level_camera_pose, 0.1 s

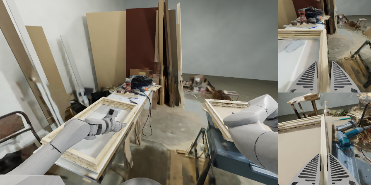R 842 511 447, 74 67 -2, -17 17 -97, 21. L -118 571 623, 28 61 74, 93 0 -36, 44. Base. Camera 575, 0 45 89, 100 -1 0
R710628362574567498483517403021 L471643406528561574593500464044 B500500500

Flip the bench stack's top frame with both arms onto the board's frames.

R710629361574567498483517403000 L470644406528561574593500464046
